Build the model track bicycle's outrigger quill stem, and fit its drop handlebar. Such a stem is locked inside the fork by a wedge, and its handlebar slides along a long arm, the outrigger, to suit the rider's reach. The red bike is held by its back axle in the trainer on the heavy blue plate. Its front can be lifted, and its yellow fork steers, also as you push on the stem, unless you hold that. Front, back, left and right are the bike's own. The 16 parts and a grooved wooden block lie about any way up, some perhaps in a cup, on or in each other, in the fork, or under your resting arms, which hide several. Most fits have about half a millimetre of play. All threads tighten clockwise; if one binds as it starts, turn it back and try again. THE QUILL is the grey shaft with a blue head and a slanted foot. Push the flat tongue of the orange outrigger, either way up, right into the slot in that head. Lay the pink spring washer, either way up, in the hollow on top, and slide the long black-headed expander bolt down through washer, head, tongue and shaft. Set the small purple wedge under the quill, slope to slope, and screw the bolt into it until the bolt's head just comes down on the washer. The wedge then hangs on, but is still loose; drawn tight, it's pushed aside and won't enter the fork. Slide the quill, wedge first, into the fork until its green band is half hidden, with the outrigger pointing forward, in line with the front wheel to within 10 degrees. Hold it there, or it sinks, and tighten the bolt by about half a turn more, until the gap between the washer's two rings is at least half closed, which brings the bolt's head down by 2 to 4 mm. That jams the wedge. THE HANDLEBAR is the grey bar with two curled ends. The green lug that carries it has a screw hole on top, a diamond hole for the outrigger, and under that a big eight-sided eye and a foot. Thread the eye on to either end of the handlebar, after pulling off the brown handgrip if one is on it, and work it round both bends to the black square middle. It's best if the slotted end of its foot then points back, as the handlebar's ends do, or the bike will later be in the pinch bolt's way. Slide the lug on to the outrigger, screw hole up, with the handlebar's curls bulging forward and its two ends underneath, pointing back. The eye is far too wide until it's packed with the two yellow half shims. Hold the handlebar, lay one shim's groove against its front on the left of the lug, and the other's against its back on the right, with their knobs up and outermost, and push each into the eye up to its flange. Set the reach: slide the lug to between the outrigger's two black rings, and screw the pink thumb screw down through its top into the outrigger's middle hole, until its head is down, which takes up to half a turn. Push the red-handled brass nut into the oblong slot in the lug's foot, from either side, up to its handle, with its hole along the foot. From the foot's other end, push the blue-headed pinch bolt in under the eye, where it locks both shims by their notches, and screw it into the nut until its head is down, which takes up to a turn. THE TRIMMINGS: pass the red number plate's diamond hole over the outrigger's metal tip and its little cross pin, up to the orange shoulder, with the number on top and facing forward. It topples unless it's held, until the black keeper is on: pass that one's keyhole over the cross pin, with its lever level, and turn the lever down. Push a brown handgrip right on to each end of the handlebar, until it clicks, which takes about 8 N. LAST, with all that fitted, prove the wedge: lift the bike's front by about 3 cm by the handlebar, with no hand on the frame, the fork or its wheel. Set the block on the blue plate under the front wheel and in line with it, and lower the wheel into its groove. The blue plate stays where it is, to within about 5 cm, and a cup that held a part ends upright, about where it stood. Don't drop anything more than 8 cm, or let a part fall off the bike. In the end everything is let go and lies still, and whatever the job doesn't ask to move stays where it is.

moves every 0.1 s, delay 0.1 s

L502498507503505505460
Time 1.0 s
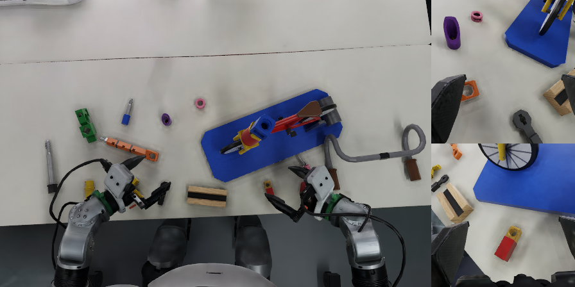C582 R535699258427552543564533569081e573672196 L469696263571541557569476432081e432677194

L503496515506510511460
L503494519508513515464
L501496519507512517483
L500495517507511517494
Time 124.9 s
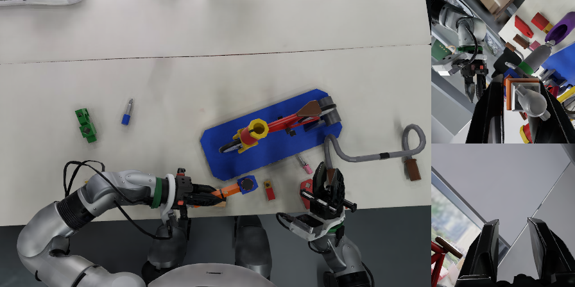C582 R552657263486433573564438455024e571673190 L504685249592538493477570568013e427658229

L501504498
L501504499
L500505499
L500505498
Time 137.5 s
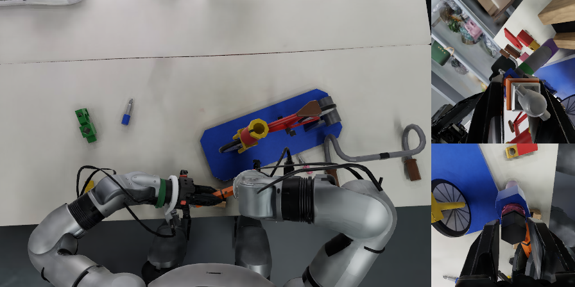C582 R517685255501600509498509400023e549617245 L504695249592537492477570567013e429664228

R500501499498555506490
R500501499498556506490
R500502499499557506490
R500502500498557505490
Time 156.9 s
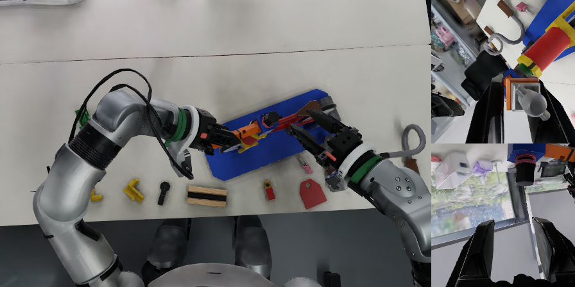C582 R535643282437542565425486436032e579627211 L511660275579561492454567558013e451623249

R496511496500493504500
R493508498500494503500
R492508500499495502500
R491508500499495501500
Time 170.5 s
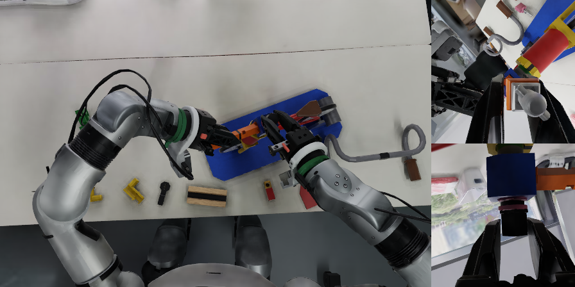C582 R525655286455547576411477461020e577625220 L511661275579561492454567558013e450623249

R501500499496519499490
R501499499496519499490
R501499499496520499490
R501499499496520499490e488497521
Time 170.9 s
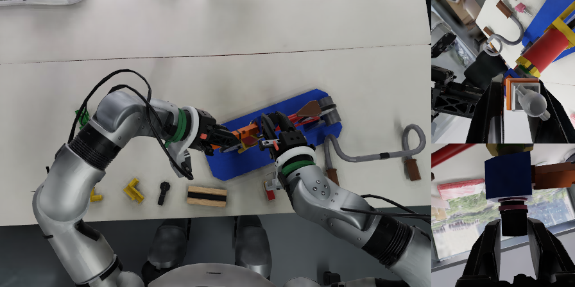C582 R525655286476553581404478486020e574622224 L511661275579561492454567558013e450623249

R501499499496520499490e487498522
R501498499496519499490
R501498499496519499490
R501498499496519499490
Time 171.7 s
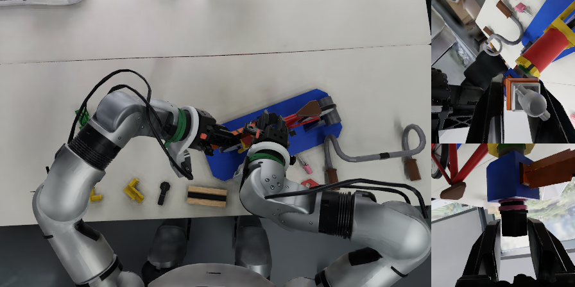C582 R527656286518562576408483535020e561619239 L511661275579561492454567558013e450623249

R498497499
R498496500
R498497500
R498497500
R498496500
R498496500
R498497500502499500514
R498496500502499500513
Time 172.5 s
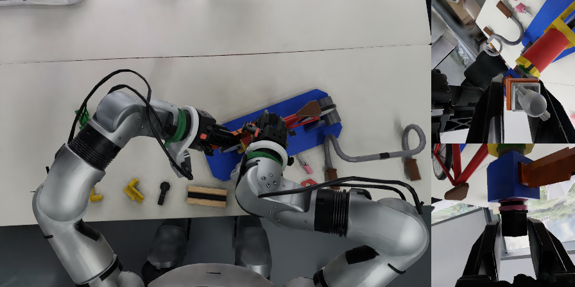C582 R527656286520563575409483538021e560618240 L511661275579561492454567558013e450623249

R498497500502499500510
R500497501
hold
hold
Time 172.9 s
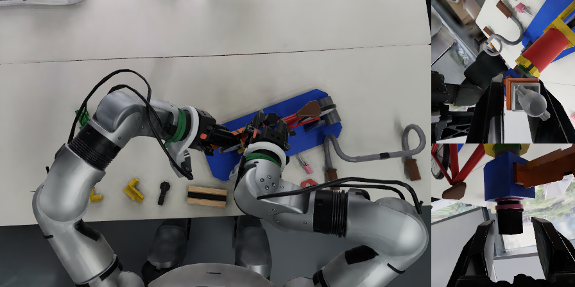C582 R526655286519562576408483537031e560618240 L511661275579561492454567558013e450623249

hold
hold
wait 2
R500501500501493501500
R500501500503486502500
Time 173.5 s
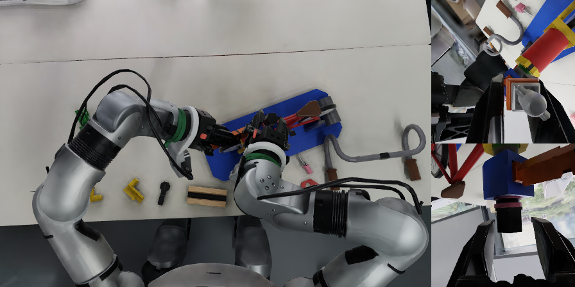C582 R526655286518561577408482536031e561618239 L511661275579561492454567558013e450623249

R498502499504481502500
R495503499504478501500
R494504499504477501500
R495504498504478500500
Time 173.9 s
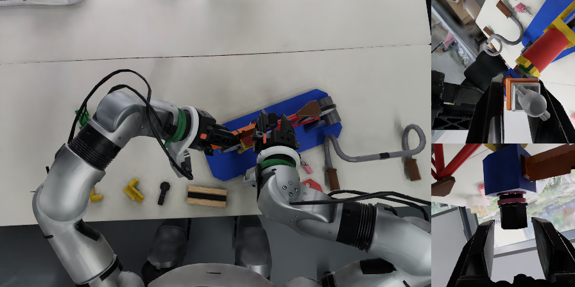C582 R527654286500557582404477515031e568621233 L511661275579561492454567558013e450623249

R494505497503478500500
R494505498503478501500
R495505499503478501500
R497504499504478501500
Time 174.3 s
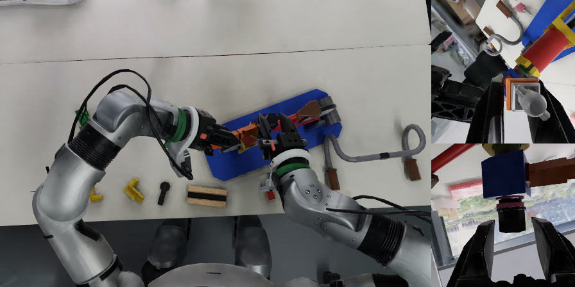C582 R525655286477552582404475489031e574623225 L511661275579561492454567558013e450623249

R497504499503478501500
R498504499503479501500
R498504499503479501500
R499504499503479501500
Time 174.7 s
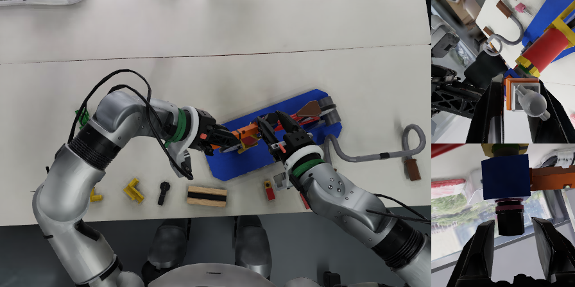C582 R524655286455547576411475463031e577626220 L511661275579561492454567558013e450623249

R499504499503479501500
R499503499504480502500
R500502500502488501500
R500501500501495501500
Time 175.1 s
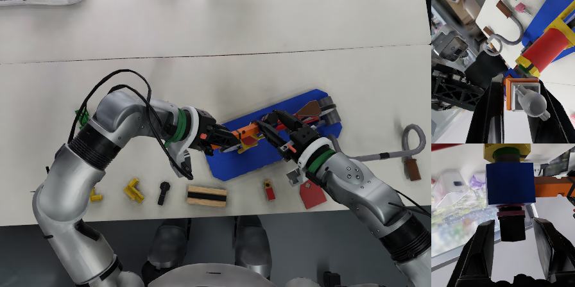C582 R524656285437543565423475441031e578627219 L511661275579561492454567558013e450623249

hold
hold
hold
R498499501498500501495
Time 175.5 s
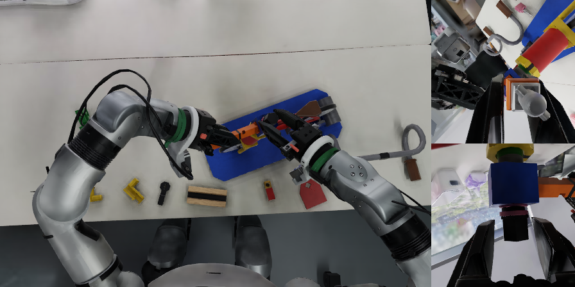C582 R524656285435542564424476439031e578627219 L511661275579561492454567558013e450623249

R498498502498500500495
R498497502
R498497501
R499497500
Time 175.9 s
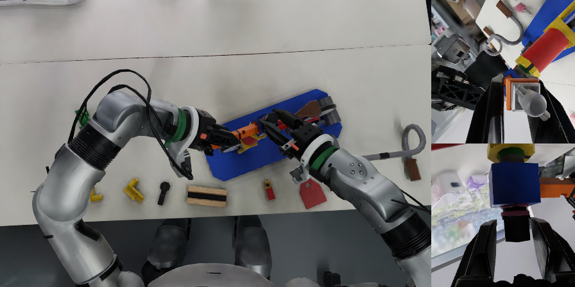C582 R524656286436544563424476440028e578627219 L511661275579561492454567558013e450623249

R499497500
R499498500
R499498501
hold
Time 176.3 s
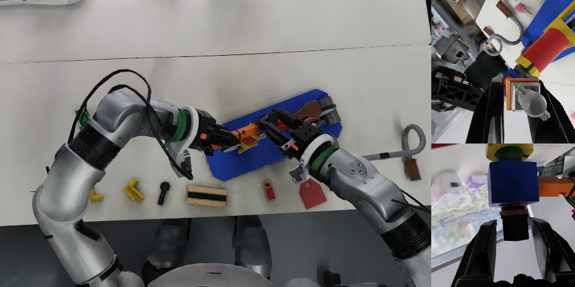C582 R524656286436544563424475440028e578627220 L511661275579561492454567558013e450623249

R500499501500500500473
R500500500500500500473
R500500500500500500481
R500500500500500500481
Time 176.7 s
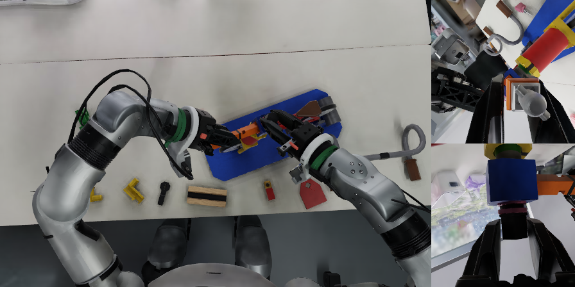C582 R524655286435543563424475439020e578626220 L511661275579561492454567558013e450623249

R500500500500500500481
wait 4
R501500500498507499490
R501501501497515499490
R501501501495520498490
R501501500495520499490
R501501500495520499490
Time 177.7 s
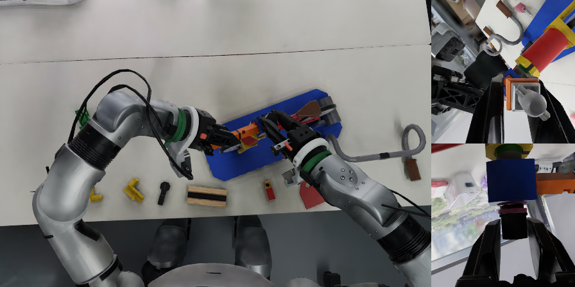C582 R524656286450548572413475457020e577626220 L511661275579561492454567558013e450623249

R502500500495521499490
R502500501495521499490
R502500500495521499490
R502500500495521499490
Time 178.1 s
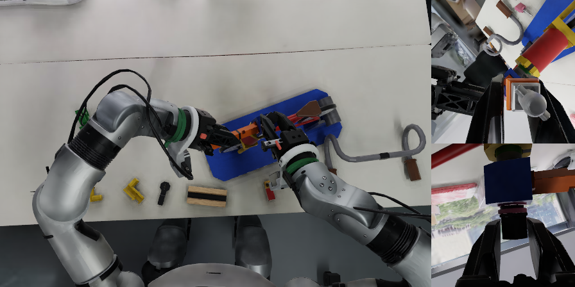C582 R525656286468553579406475478020e575624223 L511661275579561492454567558013e450623249

R502499500496521499490
R502499500496521499490
R502499500496520499490
R503498500496520499490
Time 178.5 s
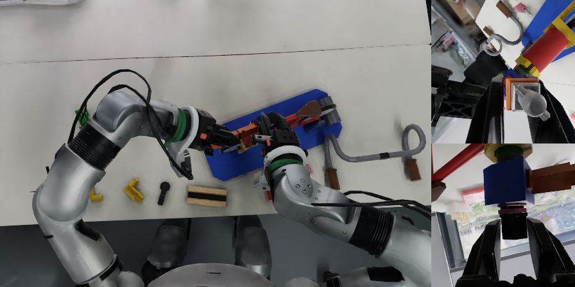C582 R526656286491559581403478505020e571622231 L511661275579561492454567558013e450623249

R502498500496520499490e481498522
R502498500496521499490e478497521
R502497501497521499490
R502497501498513500490
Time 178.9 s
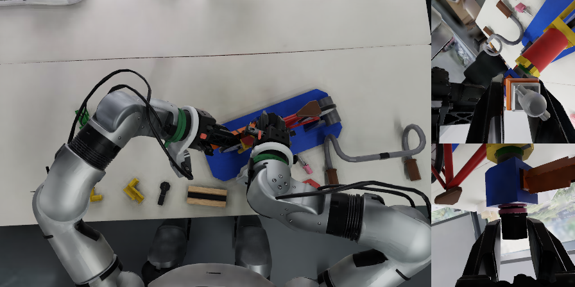C582 R526657286512564576407481531020e564621238 L511661275579561492454567558013e450623249

R501497501500505500490
R499497501
R499497501
R499497501
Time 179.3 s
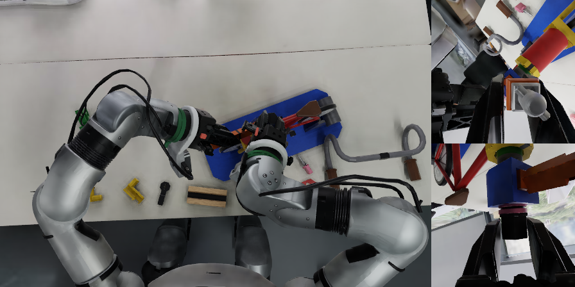C582 R527657286518565574409482538020e561620240 L511661275579561492454567558013e450623249

R499497501
R498497501
R499497501
R499497501502500500514
R499498501502500500513
R499498501501500500510
R502503500
R502504499
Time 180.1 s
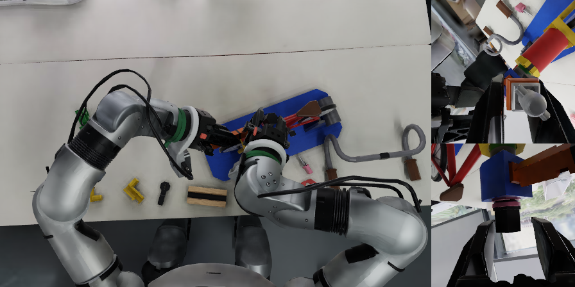C582 R526655287518563576409481537031e560619240 L511661275579561492454567558013e450623249

R502503500
R501503500
R501502500
hold
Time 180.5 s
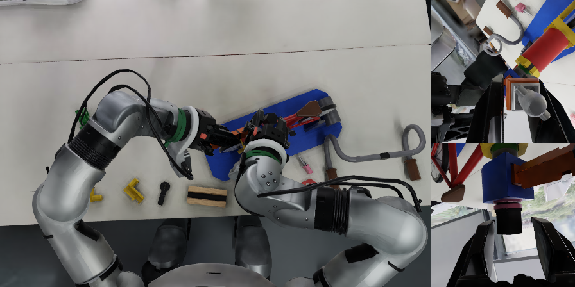C582 R526656286518564575409482538031e561620240 L511661275579561492454567558013e450623249

hold
R500500500502492501500
R499500500504485502500
R497500499505479501500
R493499499506476501500
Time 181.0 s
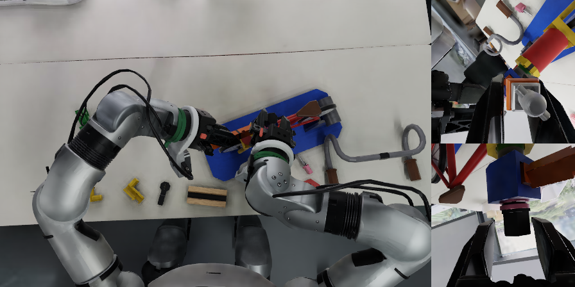C582 R527656287508562578406478526031e566621236 L511661275579561492454567558013e450623249

R493499498506476501500
R493500497506476500500
R493501497506476500500
R494502497506476500500
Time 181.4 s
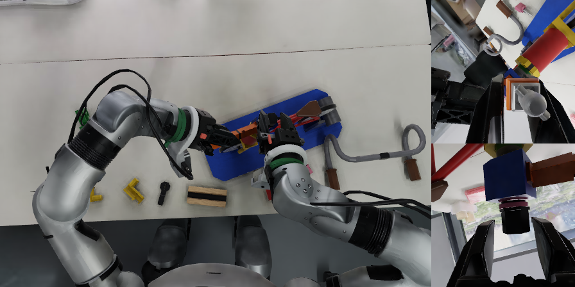C582 R526655287487557581403475503031e572623229 L511661275579561492454567558013e450623249

R495502498505477500500
R496502498505477500500
R497502498505477500500
R498502498505478501500
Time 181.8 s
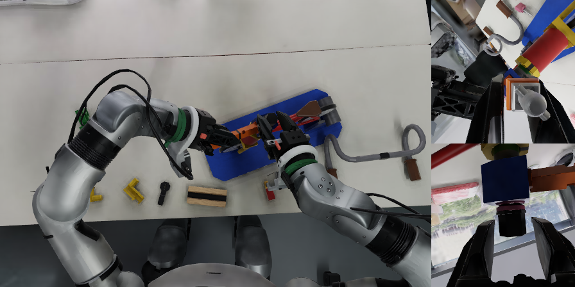C582 R525656286464551578407474475031e576625222 L511661275579561492454567558013e450623249

R498502498505478501500
R499502498505478501500
R499502499505478501500
R500501499505479501500
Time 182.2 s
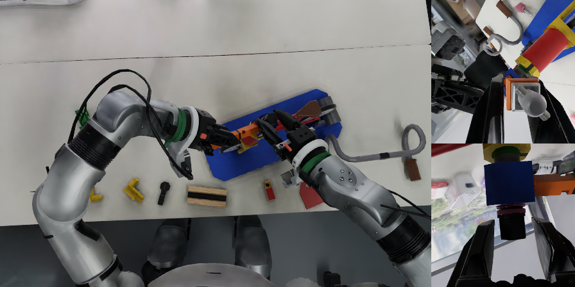C582 R524656286443545568418473449031e578627220 L511661275579561492454567558013e450623249

R500501499504487500500
R499500499502494499500
R498500498
R498500499
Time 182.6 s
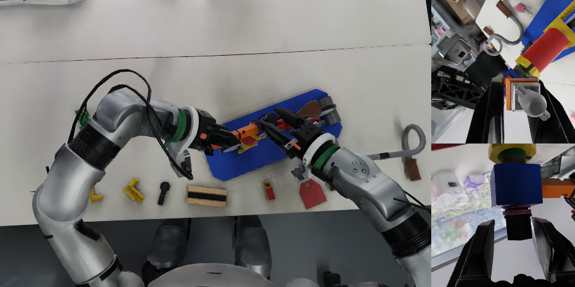C582 R524656286434543562426475438031e578627220 L511661275579561492454567558013e450623249

R498500499
R498499499
R498499499
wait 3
R498498499500501500495
R496497499500502499495
R496497499
R498499500
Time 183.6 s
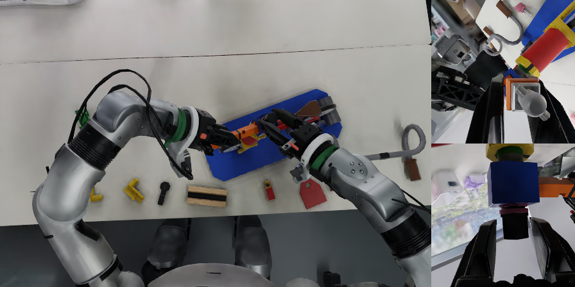C582 R524656286435543562425476438028e578627220 L511661275579561492454567558013e450623249

hold
hold
hold
R501500500499500500473
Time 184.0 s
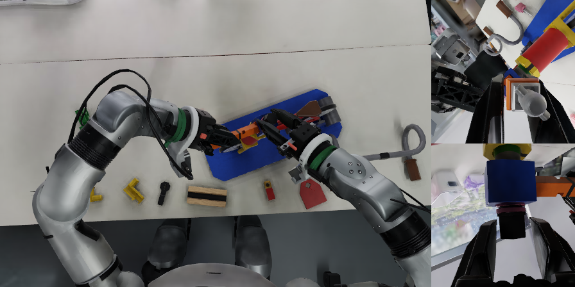C582 R523656286435543562425476438028e578627220 L511661275579561492454567558013e450623249

R501500500499500500473
R499500499500500501482
R499500499500500501481
R499500499500500501481
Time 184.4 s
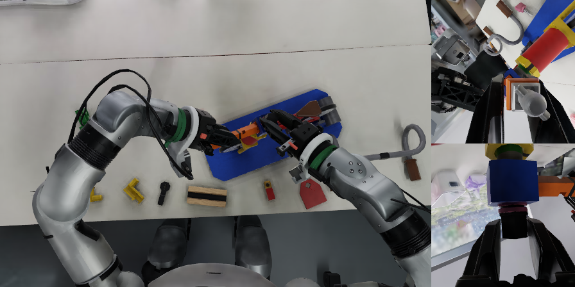C582 R523656286436544563424476439020e578627220 L511661275579561492454567558013e450623249

hold
hold
hold
hold
R500500500498507499490
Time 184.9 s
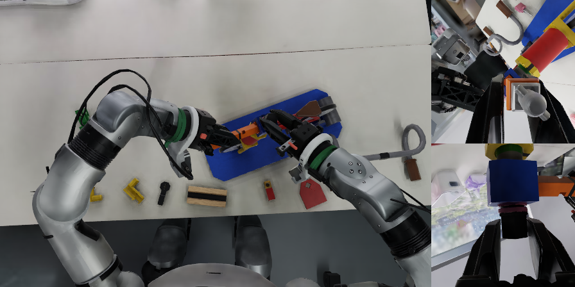C582 R523656286436544563424476439020e578627220 L511661275579561492454567558013e450623249

R500500501496514499490
R501500501495519498490
R502500501495520498490
R501500500495520498490
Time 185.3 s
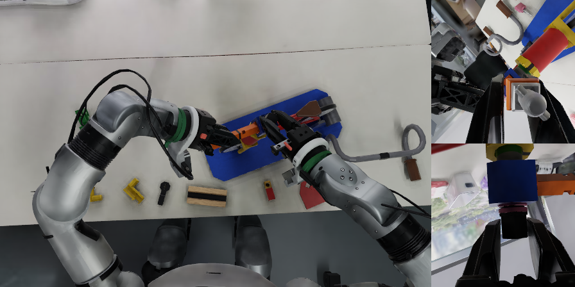C582 R524656286448547571415475454020e577626220 L511661275579561492454567558013e450623249

R501499500495521497490
R501499500495521497490
R501499500496520497490
R501498500496520498490
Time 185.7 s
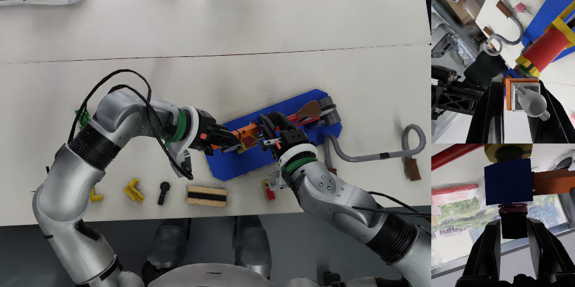C582 R525656286469554578405475479020e575625224 L511661275579561492454567558013e450623249

R501498501496520498490
R500497501498512498490
R500497500500505499490
R499497500
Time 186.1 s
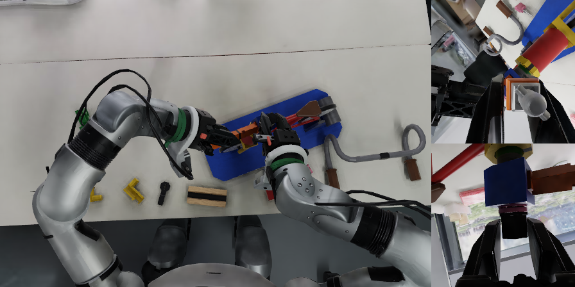C582 R525657287486558580403477501020e572623229 L511661275579561492454567558013e450623249

R499496500
R498496501
R498497500
R498497501
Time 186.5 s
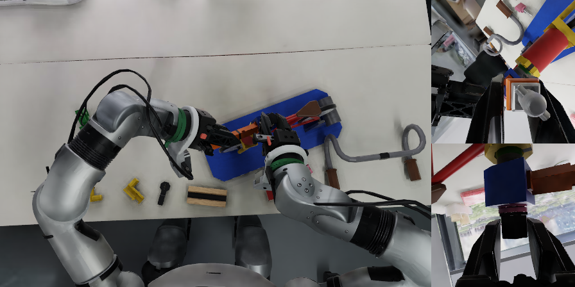C582 R526657286487559580403476501020e572623230 L511661275579561492454567558013e450623249

R498497500
R499497501502499499514
R499497501502499499514
R499497501502499499510
R503500501
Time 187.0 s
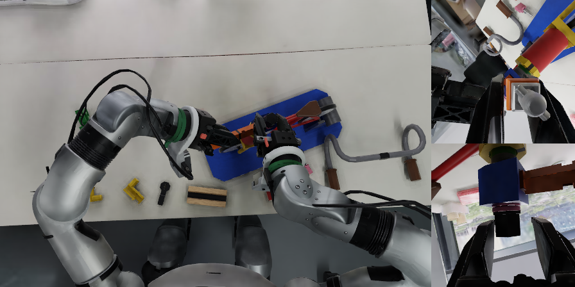C582 R524656286485558580403477499032e572623230 L511661275579561492454567558013e450623249

R503501501
R502501501
R502501500
R502502500
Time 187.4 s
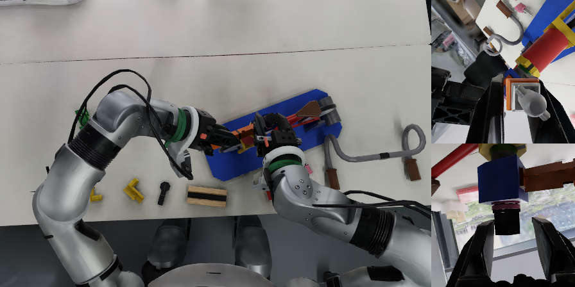C582 R524655286486557581403477499032e572623230 L511661275579561492454567558013e450623249

R501502500
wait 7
L501502501
L501503502
L500500500
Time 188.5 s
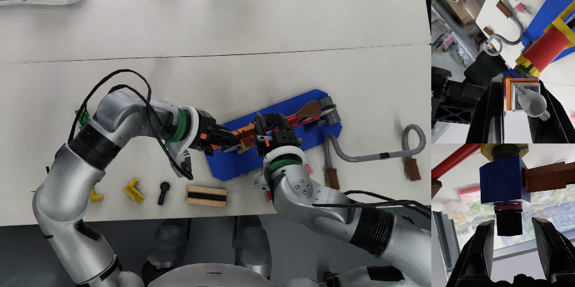C582 R525656286486557581403477499032e572623230 L511661275579561492454567558013e450623249

hold
hold
hold
hold
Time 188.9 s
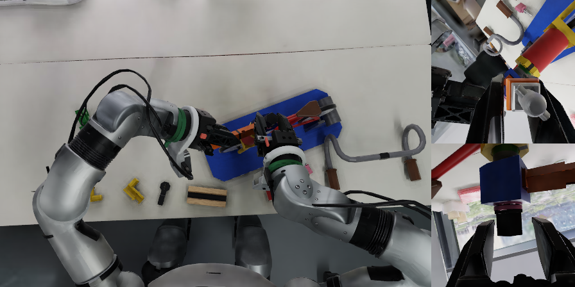C582 R525656286486557581403477499032e572623230 L511661275579561492454567558013e450623249

L501500500500500500516
L501500500500500500516
L500500501500500500512
L498504503
L498504502
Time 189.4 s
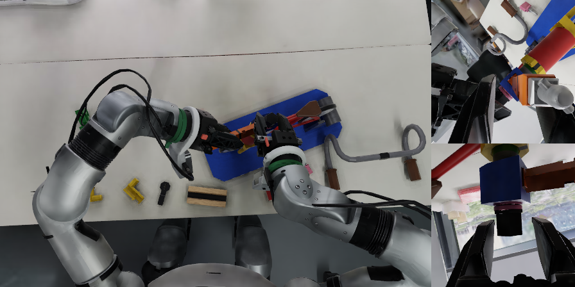C582 R525656286486557581403477499032e572623230 L512659274580560491456568558028e450623249

L498503502
L498503501
L498502501
L499502501
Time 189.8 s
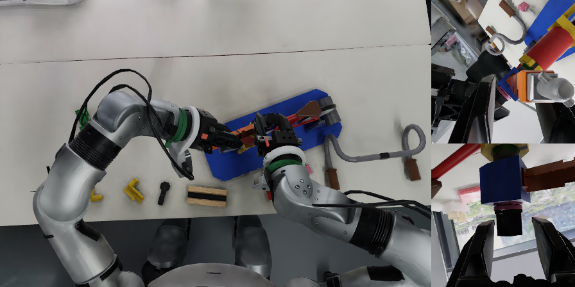C582 R525656286486557581403477499032e572623230 L512660275579560491455568558028e451623249

hold
hold
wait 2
R501497496 L495497500
R502493491 L491494500
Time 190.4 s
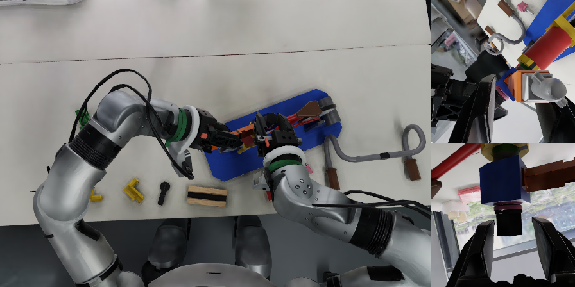C582 R525656286486557581403478499032e572623229 L511660275579560491455568558028e450623249

R502489484 L486490501
R503486480 L484487502
R507483480500501501500 L480484502
R510480481500503502500 L477482502
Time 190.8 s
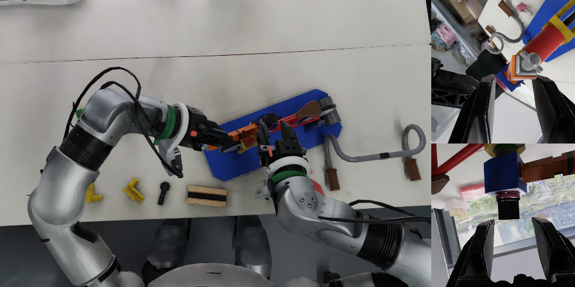C582 R526652281487556582403478500032e574622225 L507657276579560491455568557028e449622248

R520480494499509505500 L477479506504498500500
R527482506499513507500 L478478511508496501500
R525487511499513507500 L484482510508496501500
R525489511498512510500 L484482514511494501500
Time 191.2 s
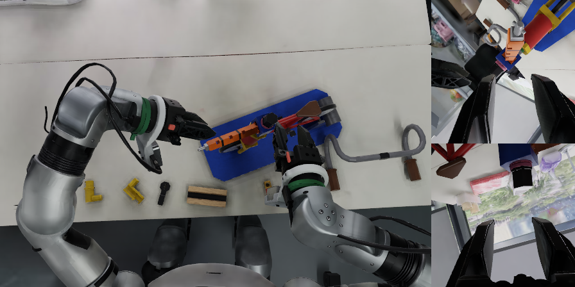C582 R533645280493555583404473510032e576622219 L499650278579561497452565560028e447619245

R527491510496512514500 L482479518514492500500
R525496508494511517500 L474477520517490500500
R519502505493508517500 L469479517517490501500
R511505502493505513500 L475486511513493502500
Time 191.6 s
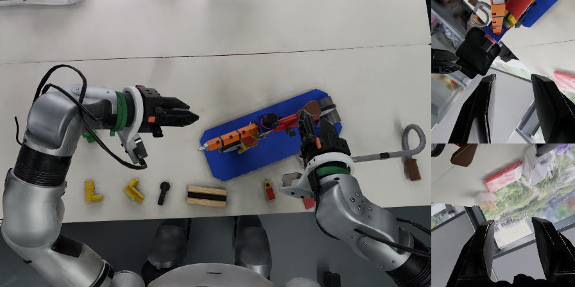C582 R542642283496558582412459524032e577624216 L491643284579560515446555563028e443617241

R510506501493504514500 L475497500508496500500
R509507500493504516500 L471505492505498498500
R509507500494504514500 L475507490503500497500
R512507500493505515500 L497513483496505496500
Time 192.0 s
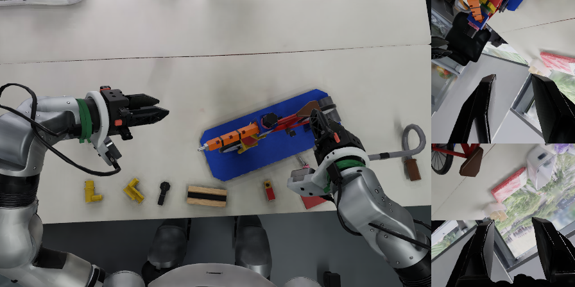C582 R546645283491563577421448533032e578625213 L479641285578556527442550564028e435618235

R515508500492506518500 L513518477489509495500
R524509500492509520500 L519522470484511496500
R528509500492510519500 L520523468484512499500
R519505500494507513500 L514517476488509500500
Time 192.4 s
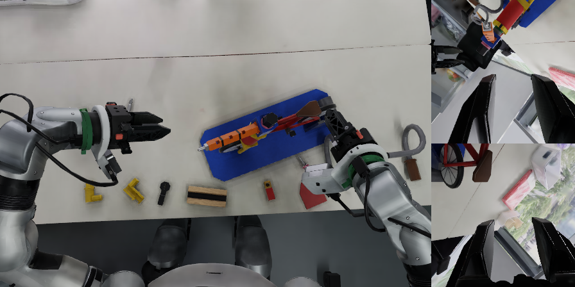C582 R553648283485567573436437545032e579627210 L482648277582555513450560562028e433621233

R522507499494507511500 L509516476489508503500
R529511497493509510500 L506518474489509505500
R529512497493509510500 L505518474489509505500
R528515495493508509500 L503511484493505503500
